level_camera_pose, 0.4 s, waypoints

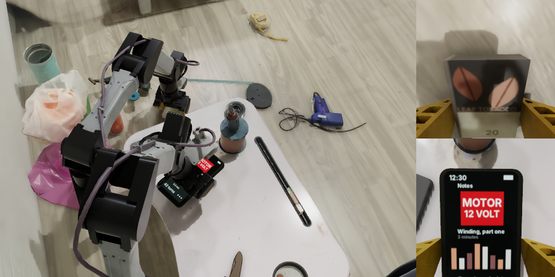R -41 1021 533, 27 92 28, 71 0 -70, 84. L -125 1329 955, 2 100 7, 96 0 -27, 63. Camera 1346, 0 85 53, 100 0 0
R490755383527592528571500430084 L469832489502600507596500473063

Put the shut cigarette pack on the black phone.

R490755383527592527571500430078 L469829489503600508596499473057
